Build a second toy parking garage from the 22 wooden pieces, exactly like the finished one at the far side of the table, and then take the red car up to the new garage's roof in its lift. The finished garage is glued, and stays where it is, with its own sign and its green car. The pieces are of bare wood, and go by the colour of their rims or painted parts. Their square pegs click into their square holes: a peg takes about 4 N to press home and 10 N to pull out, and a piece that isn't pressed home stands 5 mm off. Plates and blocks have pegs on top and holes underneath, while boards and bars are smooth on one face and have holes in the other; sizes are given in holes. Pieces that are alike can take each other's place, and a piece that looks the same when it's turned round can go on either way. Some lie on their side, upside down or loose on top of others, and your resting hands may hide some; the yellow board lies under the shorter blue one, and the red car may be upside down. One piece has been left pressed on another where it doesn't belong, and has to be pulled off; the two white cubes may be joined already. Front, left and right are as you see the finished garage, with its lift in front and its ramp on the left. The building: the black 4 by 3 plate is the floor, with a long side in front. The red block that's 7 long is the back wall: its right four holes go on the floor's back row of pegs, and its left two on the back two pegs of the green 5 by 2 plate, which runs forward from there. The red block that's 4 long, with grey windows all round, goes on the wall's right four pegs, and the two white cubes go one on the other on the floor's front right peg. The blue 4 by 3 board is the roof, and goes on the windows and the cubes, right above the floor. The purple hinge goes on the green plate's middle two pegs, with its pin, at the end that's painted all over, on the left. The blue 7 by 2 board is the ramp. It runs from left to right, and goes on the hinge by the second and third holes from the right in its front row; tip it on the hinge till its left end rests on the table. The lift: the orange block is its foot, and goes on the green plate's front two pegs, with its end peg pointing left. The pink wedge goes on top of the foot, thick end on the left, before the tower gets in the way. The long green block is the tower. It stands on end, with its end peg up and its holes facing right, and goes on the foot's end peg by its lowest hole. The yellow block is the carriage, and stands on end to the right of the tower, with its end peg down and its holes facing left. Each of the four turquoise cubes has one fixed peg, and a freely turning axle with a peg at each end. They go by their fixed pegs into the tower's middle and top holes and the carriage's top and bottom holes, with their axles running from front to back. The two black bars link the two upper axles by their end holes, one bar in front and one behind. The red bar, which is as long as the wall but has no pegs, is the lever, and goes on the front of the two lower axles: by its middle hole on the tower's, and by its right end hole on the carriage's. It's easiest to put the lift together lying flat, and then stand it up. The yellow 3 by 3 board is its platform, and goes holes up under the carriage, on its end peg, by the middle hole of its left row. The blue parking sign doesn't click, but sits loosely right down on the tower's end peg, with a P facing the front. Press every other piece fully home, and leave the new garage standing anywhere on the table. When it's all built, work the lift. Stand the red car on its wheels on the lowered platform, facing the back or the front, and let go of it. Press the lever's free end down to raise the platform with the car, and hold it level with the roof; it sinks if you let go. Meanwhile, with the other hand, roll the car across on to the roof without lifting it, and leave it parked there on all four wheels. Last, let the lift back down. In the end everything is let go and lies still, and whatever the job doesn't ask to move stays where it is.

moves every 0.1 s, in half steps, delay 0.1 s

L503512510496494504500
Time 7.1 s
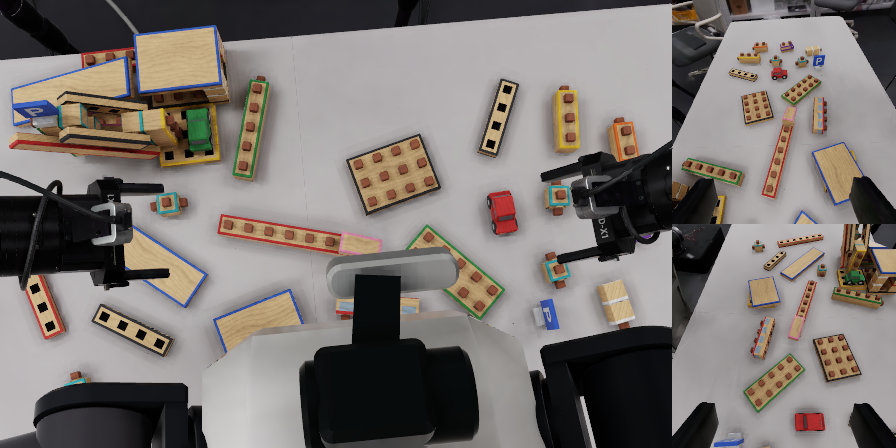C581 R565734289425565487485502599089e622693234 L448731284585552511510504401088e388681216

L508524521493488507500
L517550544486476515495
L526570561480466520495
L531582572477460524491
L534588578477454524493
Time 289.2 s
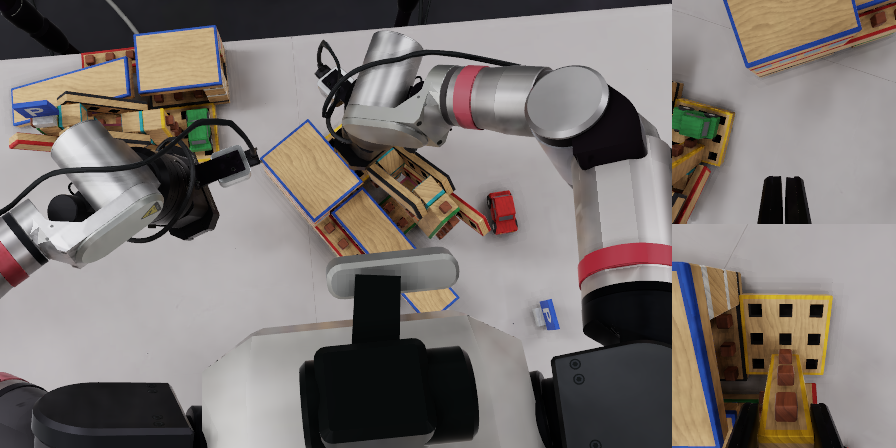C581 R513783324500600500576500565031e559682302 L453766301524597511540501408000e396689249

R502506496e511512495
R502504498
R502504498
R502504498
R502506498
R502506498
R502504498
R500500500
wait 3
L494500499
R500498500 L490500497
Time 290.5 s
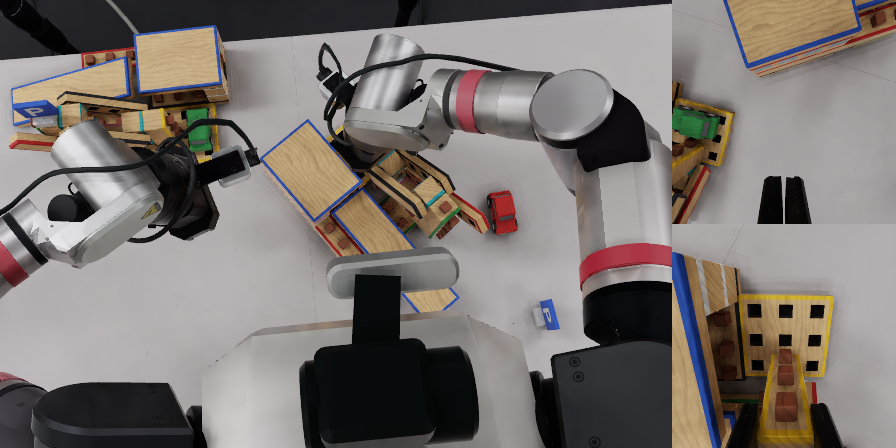C581 R514784324500600500576500565031e560684301 L453766301524597511540501408000e395688249

R496498498500494500490 L479502492
R494496495500490500490 L469500489
R491496491500486500490 L461500486
R487496491500482500490 L459500486
R487496491500478500490 L459502486
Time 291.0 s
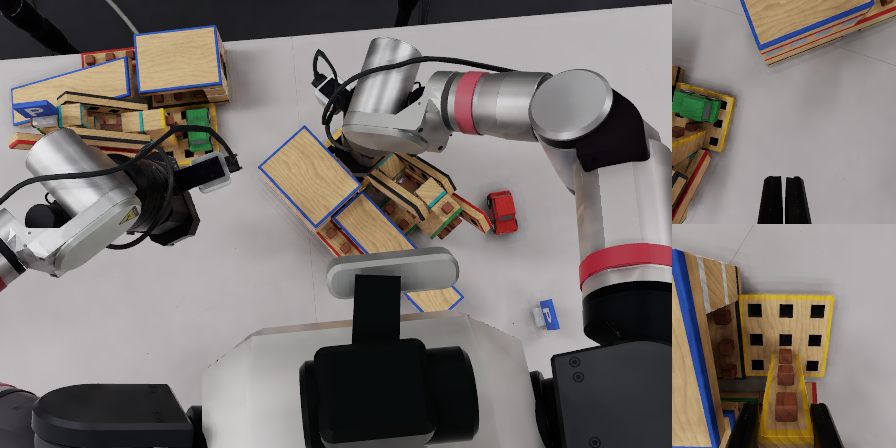C581 R513784322500600499571500571032e560684301 L446766299524597511540501408000e392685245

R487496491502478500490 L463500488
R487496491502478500490 L473500491
R485496492502478500490 L483502494
R485496492502480500490 L492502497
R483496490502478500490
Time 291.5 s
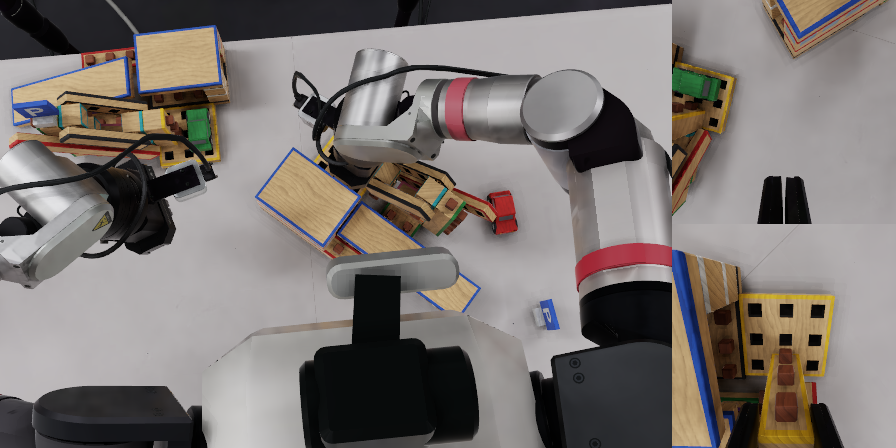C581 R510784319501600499558500582031e558683301 L439766296524597511540501408000e389680241

R483496488502478500490
R483496488500478500490e496508498
R485496490500478500490e498508496
R485498488500480502490
R483498488502480502490
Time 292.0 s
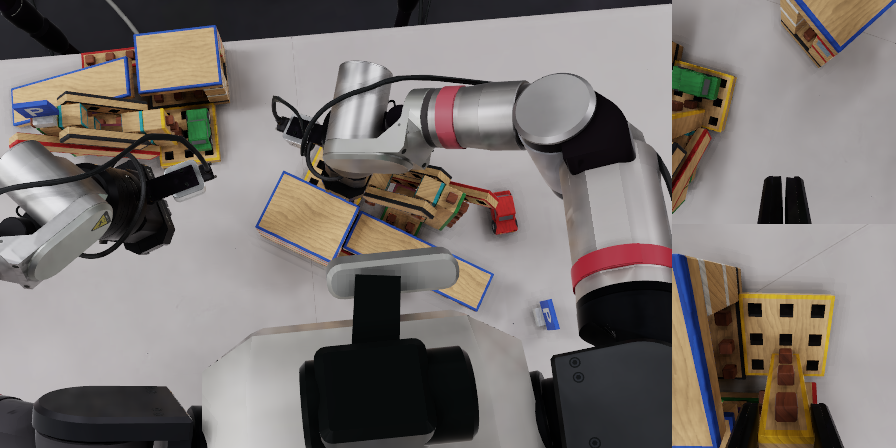C581 R507784315501600499541500591031e556685300 L439766296524597511540501408000e389680241

R483498486502478500490
R482498484502478502490
R482498484502478502490
R481498486500478500490
R482496484500478500490
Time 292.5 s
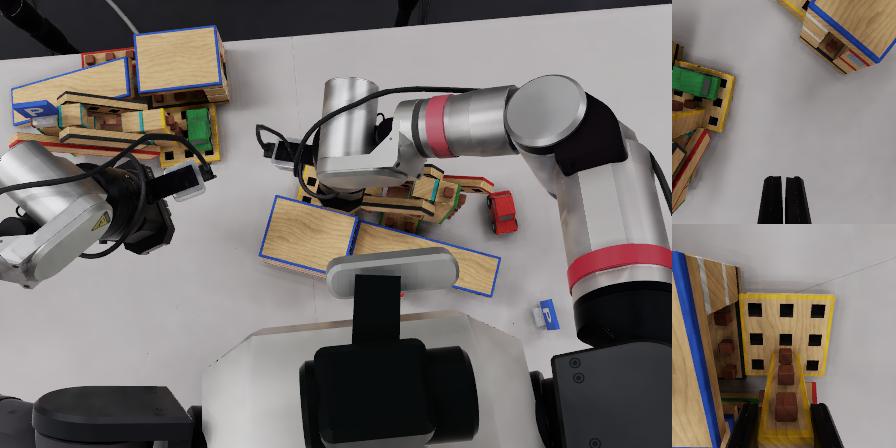C581 R503784310501600499521500598031e554685300 L439766296524597511540501408000e389680241

R483496486502482502490
R485498486502482502490
R487498491500486502490e498510496
R488498495500490500490e500510496
R492498499
